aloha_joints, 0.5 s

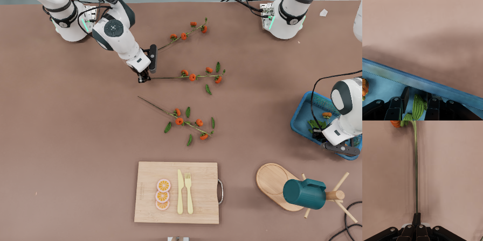R joints 28 19 22 -149 -2 177 -39, 275 -143 17, 1 20 -98, 100 -2 0, 1. L joints 0 31 7 -119 -7 150 25, 578 605 17, 0 0 -100, -23 -97 0, 32. Camera 862 41 1059, -34 -2 -94, 0 100 -2
[-0.005, 0.545, 0.127, -2.074, -0.121, 2.624, 0.435, 0.35, 0.484, 0.338, 0.379, -2.605, -0.041, 3.086, -0.673, 0.01]

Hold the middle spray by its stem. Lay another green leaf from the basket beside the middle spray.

[-0.009, 0.539, 0.129, -2.078, -0.122, 2.624, 0.432, 0.01, 0.484, 0.338, 0.379, -2.605, -0.041, 3.086, -0.673, 0.00]
